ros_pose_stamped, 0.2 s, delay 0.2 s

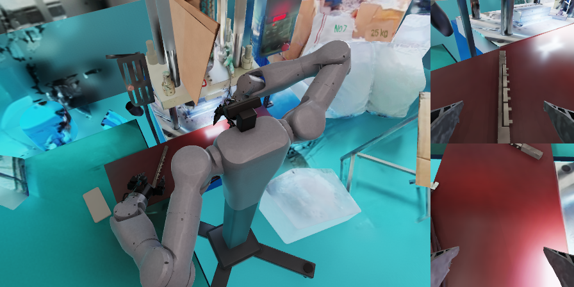R 261 -22 151, -2 57 -82, 100 4 0, 82. L 196 308 101, 72 -52 -46, -59 -81 0, 82. Camera -396 307 1159, 50 -24 -83, -43 -90 0
right_pose: {position: {x: 0.2613, y: -0.0224, z: 0.1512}, orientation: {x: -0.660, y: -0.689, z: -0.207, w: 0.216}}
right_gripper: {position: 0.0821}
left_pose: {position: {x: 0.1964, y: 0.3081, z: 0.1009}, orientation: {x: 0.812, y: -0.263, z: 0.496, w: 0.161}}
left_gripper: {position: 0.0815}

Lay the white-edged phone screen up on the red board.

right_pose: {position: {x: 0.2614, y: -0.0223, z: 0.1512}, orientation: {x: -0.660, y: -0.688, z: -0.207, w: 0.217}}
right_gripper: {position: 0.0825}
left_pose: {position: {x: 0.1941, y: 0.3236, z: 0.1016}, orientation: {x: 0.823, y: -0.248, z: 0.487, w: 0.154}}
left_gripper: {position: 0.0826}
